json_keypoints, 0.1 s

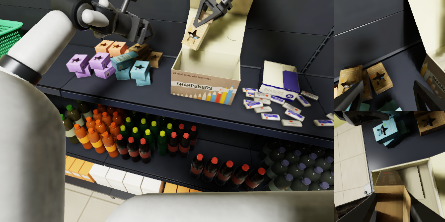R 586 -43 211, -2 62 -79, 83 -42 -36, 28. L 643 122 168, 68 -57 -46, -67 -74 -9, 63. Base. Camera 67 58 386, 69 -1 -73, -1 -100 0
{"right": {"points": [588.3, -117.0, 305.6, 565.6, -32.6, 219.8, 605.9, -53.1, 202.6]}, "left": {"points": [560.8, 190.2, 223.5, 614.9, 91.6, 164.5, 670.7, 152.9, 171.7]}, "base": [0.0, 0.0, 0.000]}

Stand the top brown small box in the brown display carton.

{"right": {"points": [589.3, -112.6, 303.3, 569.2, -34.8, 211.3, 608.1, -53.8, 197.9]}, "left": {"points": [584.5, 201.5, 225.9, 639.0, 108.2, 159.0, 692.0, 172.7, 164.5]}}
